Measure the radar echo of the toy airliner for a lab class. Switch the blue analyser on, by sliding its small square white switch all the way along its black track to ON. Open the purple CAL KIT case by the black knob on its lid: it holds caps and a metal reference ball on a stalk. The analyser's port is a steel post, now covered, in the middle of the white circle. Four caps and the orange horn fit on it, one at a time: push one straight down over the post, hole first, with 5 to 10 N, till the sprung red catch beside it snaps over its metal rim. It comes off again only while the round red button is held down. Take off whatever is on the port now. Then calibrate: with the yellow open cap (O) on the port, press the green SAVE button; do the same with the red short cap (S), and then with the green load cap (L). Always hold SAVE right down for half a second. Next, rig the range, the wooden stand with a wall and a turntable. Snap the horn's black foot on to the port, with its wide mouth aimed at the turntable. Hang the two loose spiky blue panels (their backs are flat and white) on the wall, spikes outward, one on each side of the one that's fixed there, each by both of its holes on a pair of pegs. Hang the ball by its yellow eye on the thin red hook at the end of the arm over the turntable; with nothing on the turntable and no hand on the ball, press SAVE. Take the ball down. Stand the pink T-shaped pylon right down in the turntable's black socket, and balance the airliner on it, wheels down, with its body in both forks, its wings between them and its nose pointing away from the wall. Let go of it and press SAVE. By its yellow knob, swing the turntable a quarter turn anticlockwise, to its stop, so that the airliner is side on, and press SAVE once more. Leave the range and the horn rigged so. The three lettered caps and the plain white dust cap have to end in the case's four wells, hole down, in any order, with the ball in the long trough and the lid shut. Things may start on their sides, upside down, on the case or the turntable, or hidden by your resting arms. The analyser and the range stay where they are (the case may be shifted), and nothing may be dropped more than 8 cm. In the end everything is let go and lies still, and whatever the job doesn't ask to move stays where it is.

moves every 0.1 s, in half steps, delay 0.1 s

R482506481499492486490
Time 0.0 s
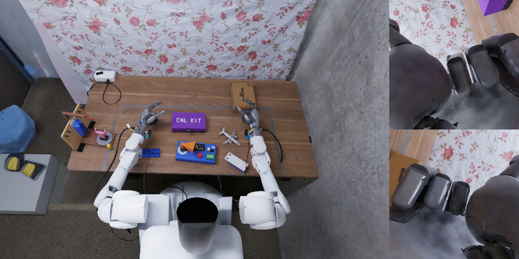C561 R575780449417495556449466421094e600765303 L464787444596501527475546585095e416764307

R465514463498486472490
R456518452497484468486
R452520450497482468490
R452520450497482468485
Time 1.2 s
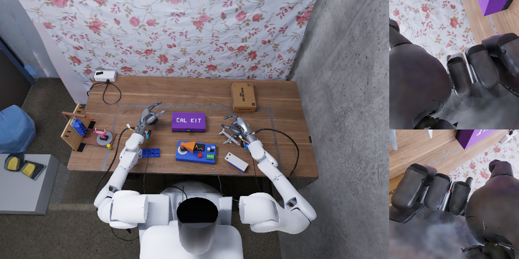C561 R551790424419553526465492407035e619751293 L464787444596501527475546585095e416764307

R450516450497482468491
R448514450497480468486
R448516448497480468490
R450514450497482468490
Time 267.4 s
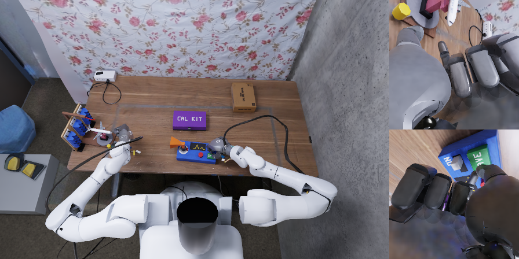C561 R534807383500600500537500407001e631726306 L399800401414546520522500597031e388736281

L486526475492508499505
L481526486494506500505
L479524490496504502500
L483520491496504502500
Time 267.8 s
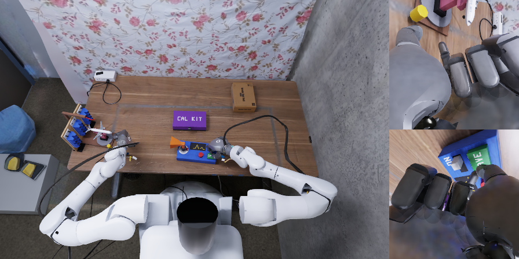C561 R534807383500600500537500407001e631726306 L398807396416549524531506595035e386732277

L487516493
L488514495
L488512495498502500500
L490514495
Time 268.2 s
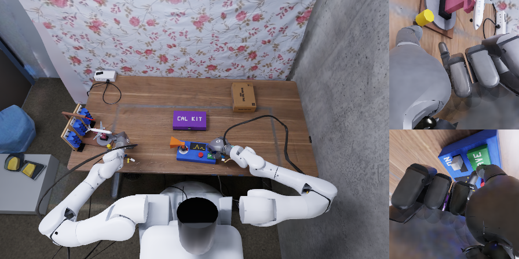C561 R534807383500600500537500407001e631726306 L395810395417549525533507594035e386731276

L490514495498502502500
L494510497
L498506496
hold
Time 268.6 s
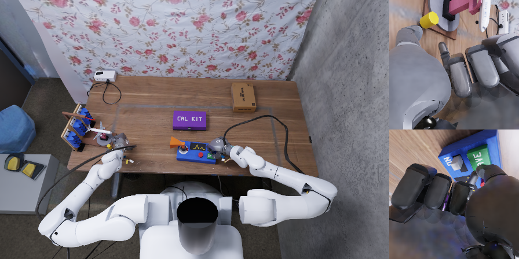C561 R534807383500600500537500407001e631726306 L394812394417549525533508594035e386731276

hold
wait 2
R498512502
R496522502
R496526500
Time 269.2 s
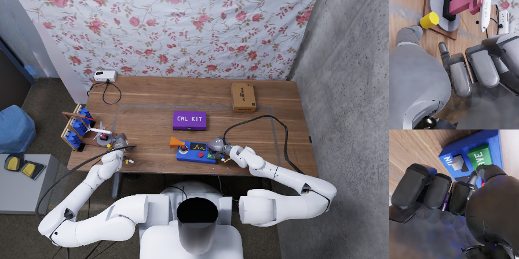C561 R533808383500600500537500407001e630726306 L394812394417549526533508594035e386731276

R498516498
R500512500
R500514500
R500514498e495520490
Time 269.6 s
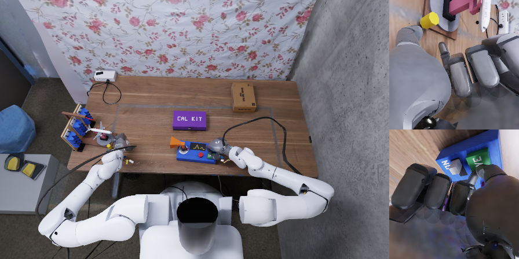C561 R533811383500600500537500407001e629729306 L394812394417549526534508594035e386731276

R500516498e495520488
R500514500
R502514502
R502508502
